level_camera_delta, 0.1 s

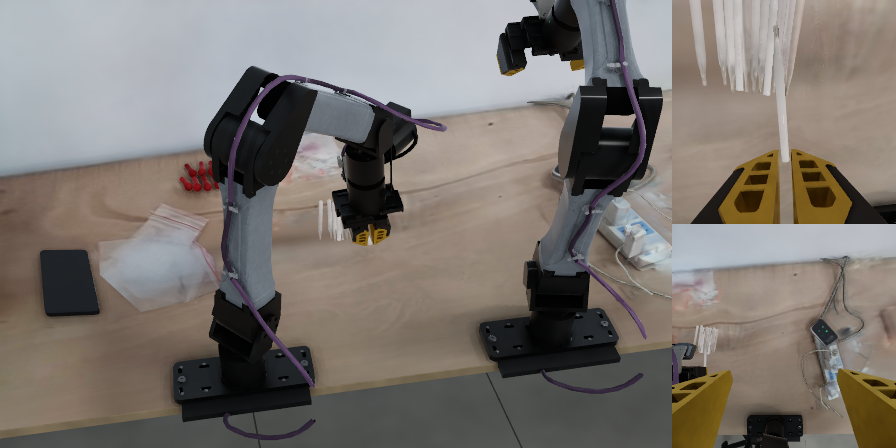R 314 665 1137, -8 88 47, 99 0 16, 93. L 53 923 1033, 6 99 8, 98 -8 17, 6. Camera 972, 0 65 76, 100 0 0

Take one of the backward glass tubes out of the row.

R500500500 L541490496502490494496
